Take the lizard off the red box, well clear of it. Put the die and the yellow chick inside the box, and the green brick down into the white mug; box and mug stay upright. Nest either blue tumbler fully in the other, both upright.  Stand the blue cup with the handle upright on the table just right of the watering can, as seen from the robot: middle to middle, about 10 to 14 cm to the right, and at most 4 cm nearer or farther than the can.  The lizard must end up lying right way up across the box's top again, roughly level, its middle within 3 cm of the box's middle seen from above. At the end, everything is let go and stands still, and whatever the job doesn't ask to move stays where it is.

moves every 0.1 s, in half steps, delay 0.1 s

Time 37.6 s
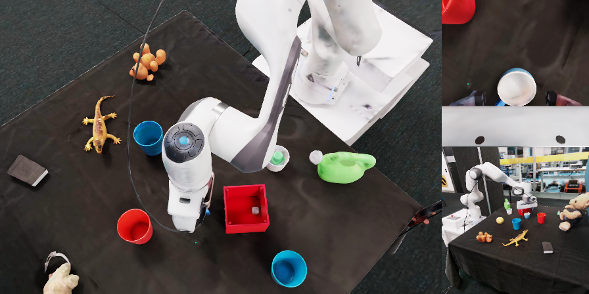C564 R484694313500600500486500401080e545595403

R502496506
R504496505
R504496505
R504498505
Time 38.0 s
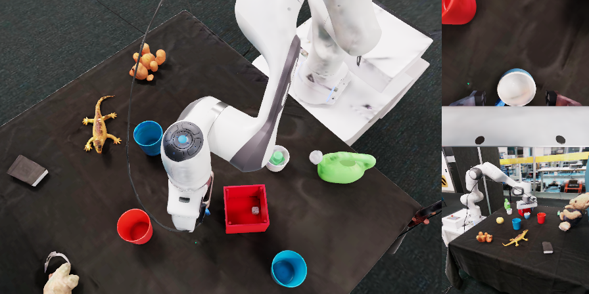C564 R483694313500600500486500401080e545595403

R504498505
R504500505
R504500505
R503500503
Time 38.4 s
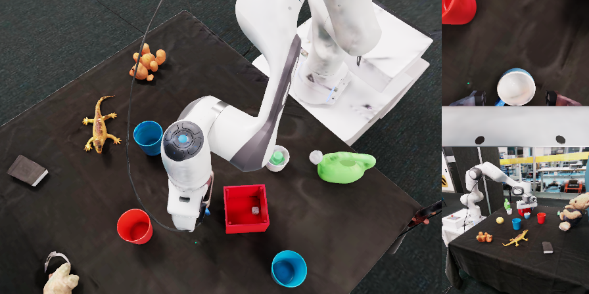C564 R483693313500600500486500401080e545594403

R503500503
hold
hold
hold
hold
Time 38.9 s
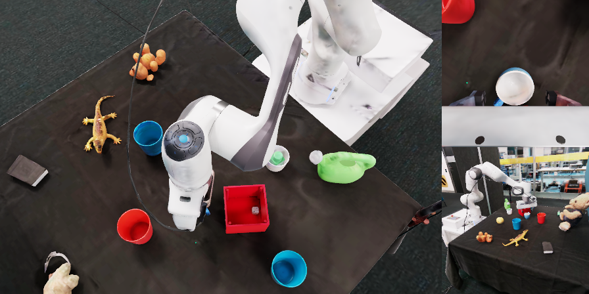C564 R484693314500600501486501401080e545594403

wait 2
R499518498
R499534498
R498548496
R495560493
R490556491
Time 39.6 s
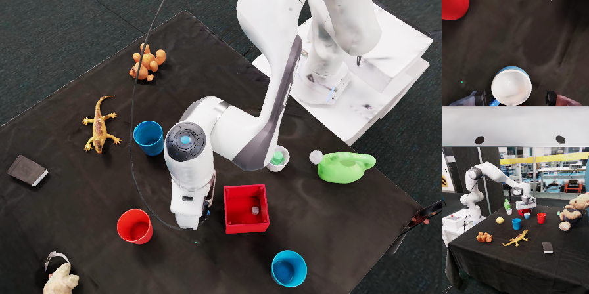C564 R485697315501600501486501401080e545595403

R488552487
R488538486
R487528484
R487520484498500505495
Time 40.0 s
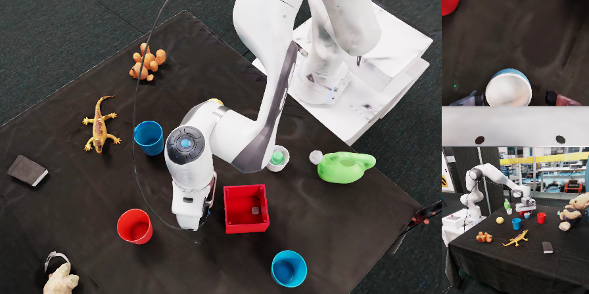C564 R485701315503600501486501401080e544596403

R487518484498500505495
R488518486500500504490
R488518486500500504490
R488516487500500504490
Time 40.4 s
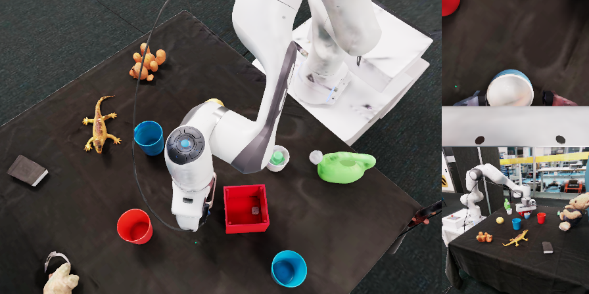C564 R485702315502600500487500401066e543596402

R491514489500500504490
R494508490501502502490
R496500491501502502490
R498498494500502500490
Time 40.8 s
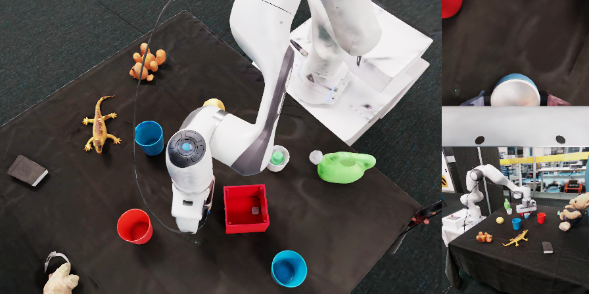C564 R484703314500600500487500401059e542597402

R498498496502502499495
R500498500502500499495
R501474502502500499495
R502448504502500499505
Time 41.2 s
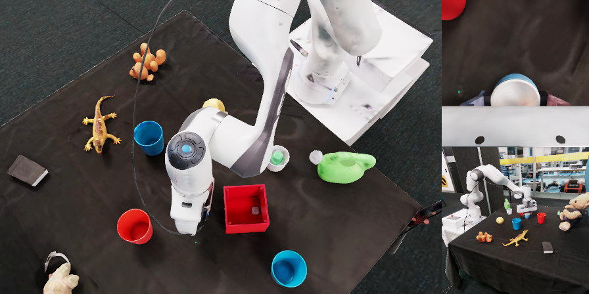C564 R483703313500600500486500401059e542597401

R513402510502504499500
R525360518500508500500
R563340539499520498500
R598334561499530498500
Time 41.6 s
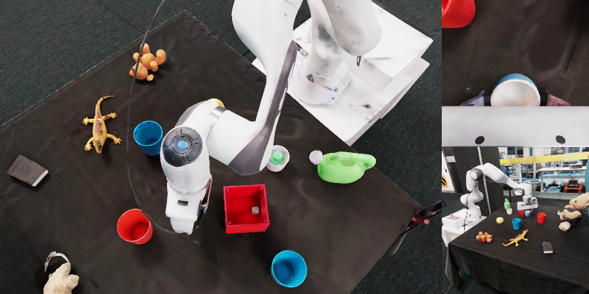C564 R484687313500600500481500402059e550592405

R634372590499540498500
R659416615500548500500
R672464631502554499500
R678492639503558501500
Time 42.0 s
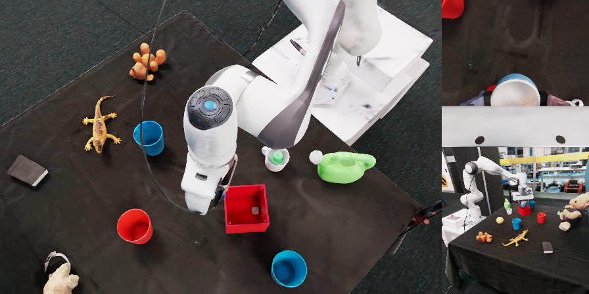C564 R501674320501600500462500408059e567584412

R676506640501560502500
R672508635500560504500
R668510632497560508500
R664510632497560508500
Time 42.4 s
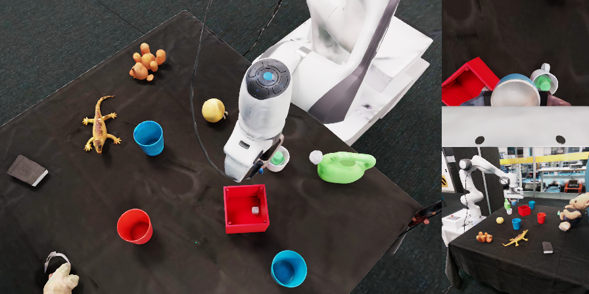C564 R529675337504600502434504425059e594582426

R659528630496560510500
R653544628496558510500
R628578614497550508500
R603606600497542508500
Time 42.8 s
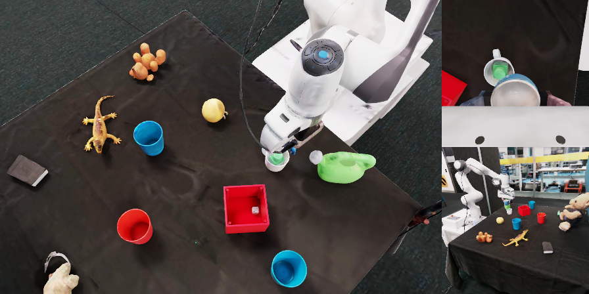C564 R550681350503600503418504443059e610585437

R558602574495528509500
R525590550494518507500
R504562531493512505500
R497544519493510503500
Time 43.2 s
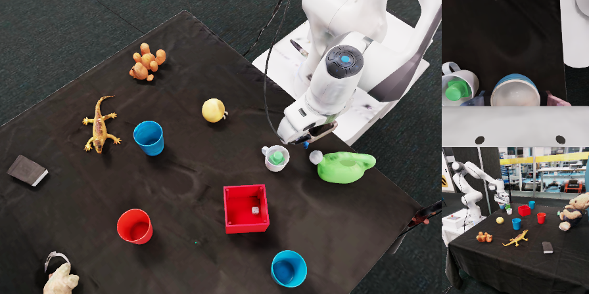C564 R557694358500600503412501452059e616588443

R498528512494508500500
R499522509496506500500
R501516508496506500500
R499514509496506500500
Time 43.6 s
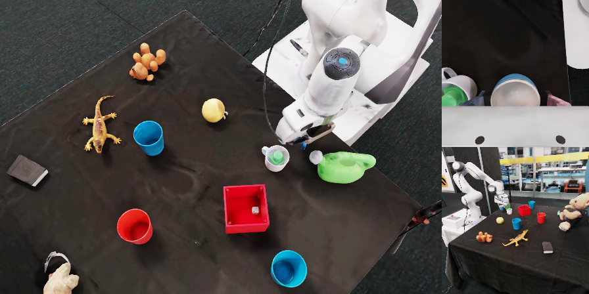C564 R557696358500600502412501453059e616588442

R499512509496504500500
R499512509496504500500
R499510509
R497506510e517508500
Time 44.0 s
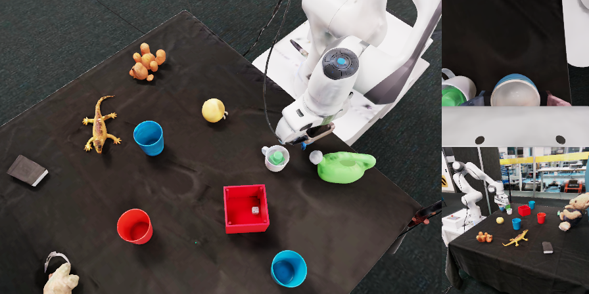C564 R558697358501600501411501455059e616587442

R496502506
R493498505
R491494504
R493494503
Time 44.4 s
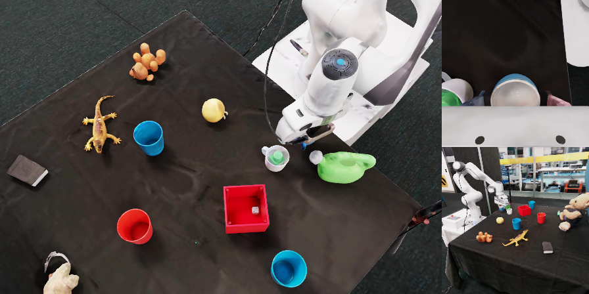C564 R558698359501600501411501455059e616588442

R494494502
R498494501
R501494502
R503494501
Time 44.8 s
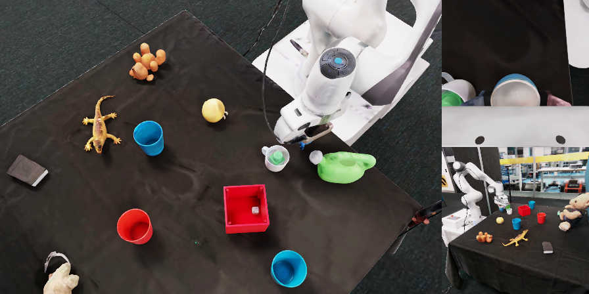C564 R557698359500600500411500454059e617588442

R503496503
R503500503
R504502505
R503502503
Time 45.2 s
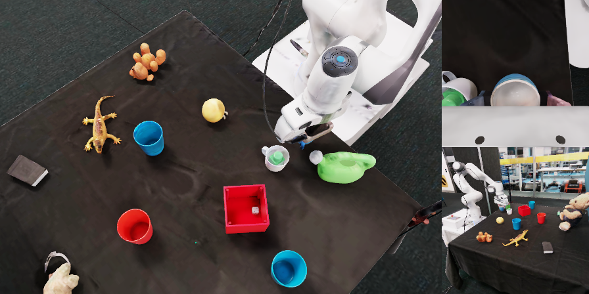C564 R557697359499600500411499454059e618588442

hold
hold
hold
hold
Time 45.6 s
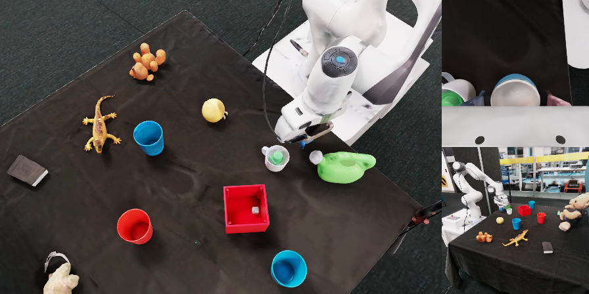C564 R557698359500600500411500454059e618588442

R498514496
R497528493
R497534493
R497540493
R496534491
R496528491
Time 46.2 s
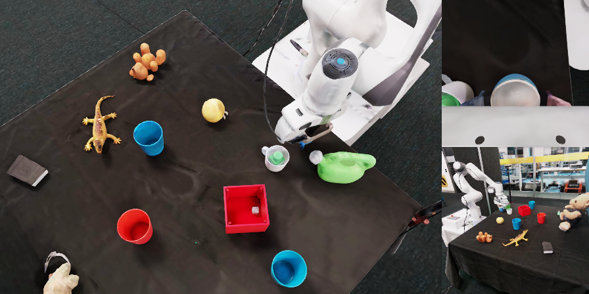C564 R557700360499600501411499454059e617588441

R497522488498500496514
R497518488499500498514
R497516488499500498509
R497516488
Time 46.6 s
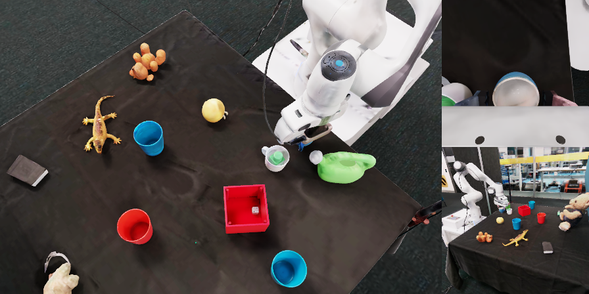C564 R557701359499600500411499454072e616587440

R499516492
R500514494
R500508494
R499476498
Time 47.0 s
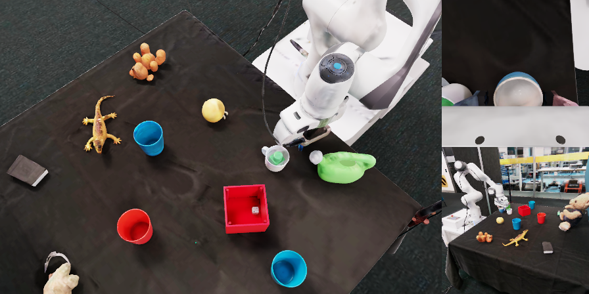C564 R557703359500600500411500455072e614586438

R498444501
R467408515
R433378532
R384390554
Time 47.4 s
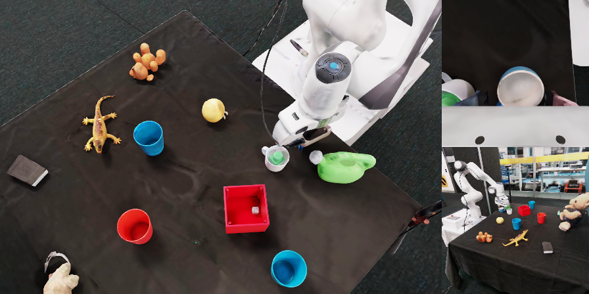C564 R552694358503600500411502454072e615587438

R352414571500500506500
R337446582502500506505
R333468583505500502505
R334480576506500500505
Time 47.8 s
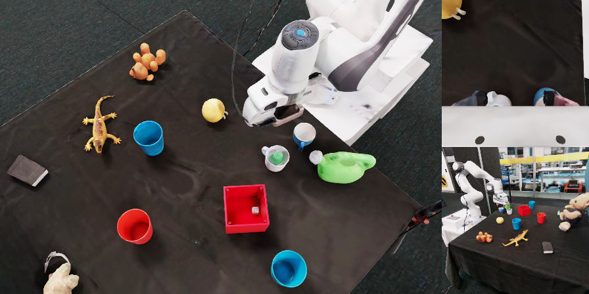C564 R527686370499600498411498455078e613586435

R332486564
R332498555
R334508553
R375524538
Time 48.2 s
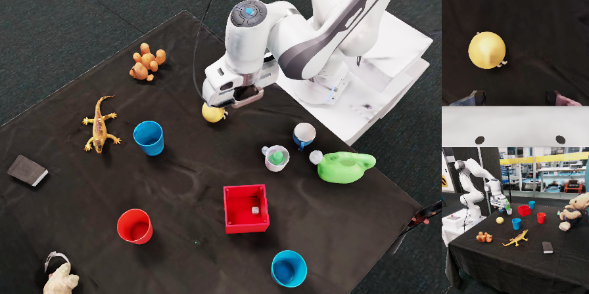C564 R505685378499600499410498456079e602582428

R415536524
R453532511504496498500
R476522505504496500500
R489504505505496502500
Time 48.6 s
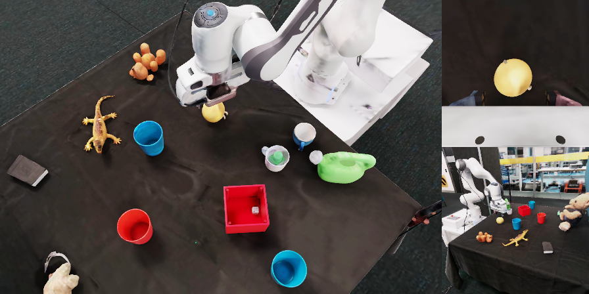C564 R494692381502600498410501456079e587580424

R495492509506496504500
R497486510506496504500
R497484510506496504500
R497484510506496504500
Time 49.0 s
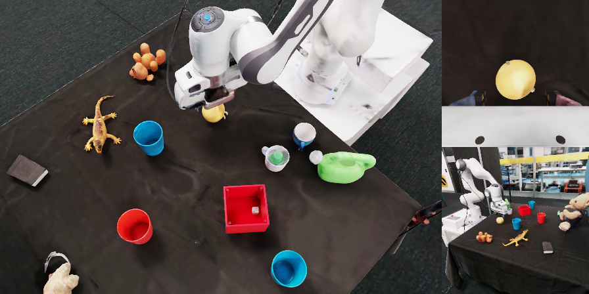C564 R494693381502600498410501455079e585580423

R497486510506496504500
R501486508
R505488507
R506490504
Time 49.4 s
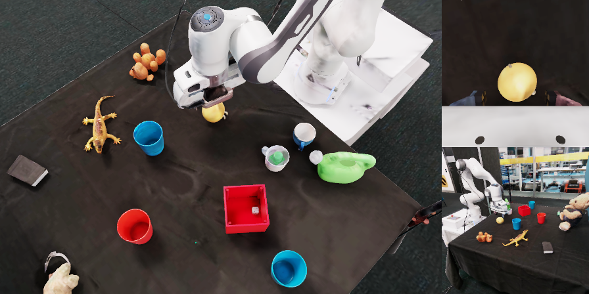C564 R493692382500600500411500454079e585580424

R509492501
R511492500
R510496498
R506498500
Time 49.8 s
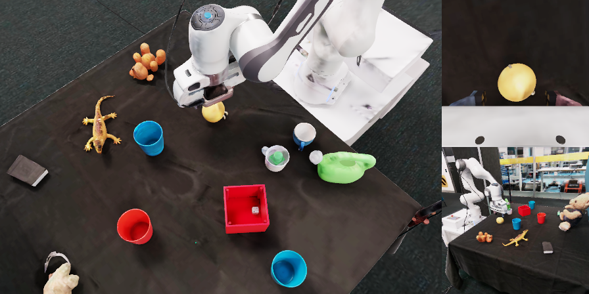C564 R493691382500600500412500453079e586580424

R505502502
R503504503
R503504503
R503504501
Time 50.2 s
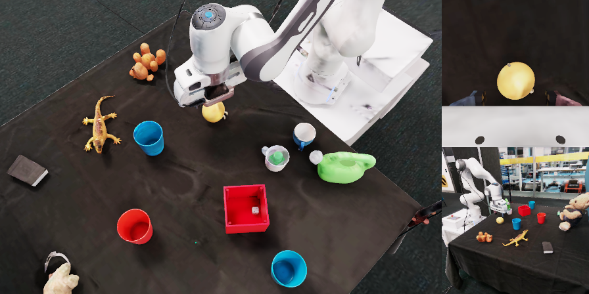C564 R494691382500600500411501454079e586580424

hold
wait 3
R497520499
R497538499
R497558499
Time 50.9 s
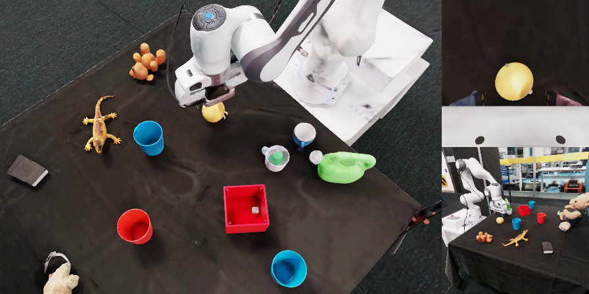C564 R494692382500600501411501454079e586580424

R496574495
R494578491
R491576489
R490564485
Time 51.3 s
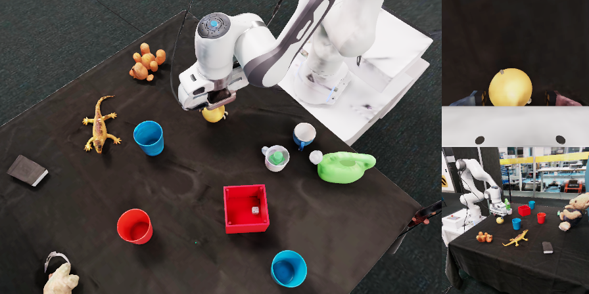C564 R495700384499600501411500454079e582580423

R490550485
R490534487
R491524489
R489516489497500499495
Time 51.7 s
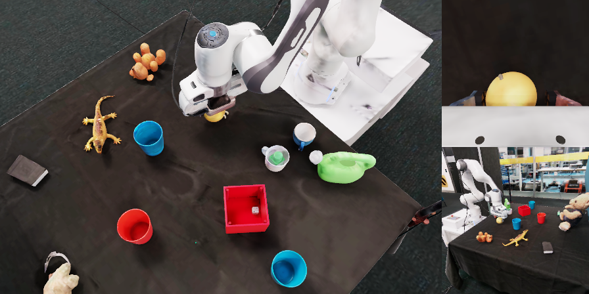C564 R495704383500600501411500454079e577580422

R489514489498500501495
R489514489497500499490
R491514489497500499490
R492514490499500498490
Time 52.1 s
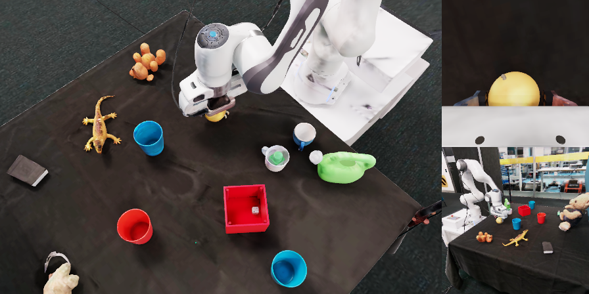C564 R495705382499600501411500454066e576580422

R491512493499502498490
R491510495499502498490
R492508497499500498490
R495506498499500498492
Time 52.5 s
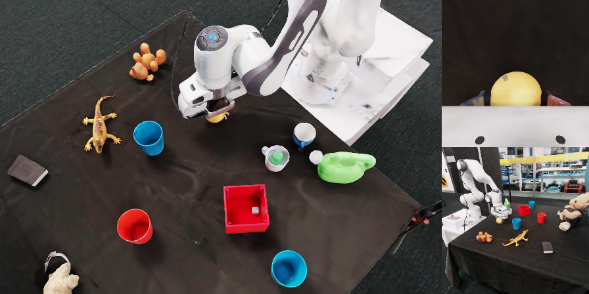C564 R494705382500600500411500454058e575581422

R496506500500500500493
R498504501500500500495
R498504501500500500495
R500482496500500500505
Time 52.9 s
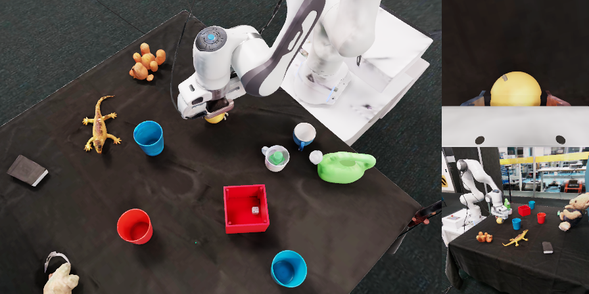C564 R494705382500600500411500454058e575581421

R500458489
R511428457499494498500
R524400427499490498500
R541390388500484500500
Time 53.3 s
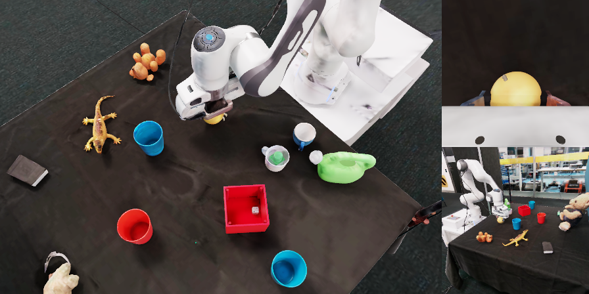C564 R493700375500600501413500451058e577581421

R554390362498482501500
R565406346498480501500
R566422344499480498500
R562434345498478496500
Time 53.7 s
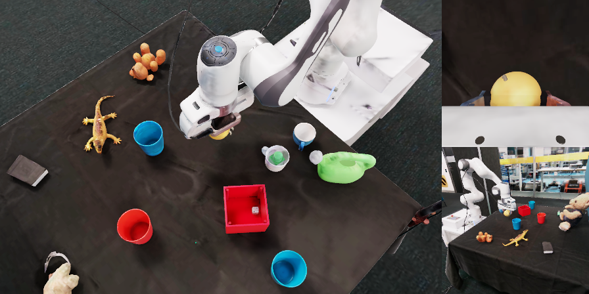C564 R500689354498600501418499443058e580581419

R556442346500478494500
R548450342500478494500
R543458340502478495500
R539470342502478495500
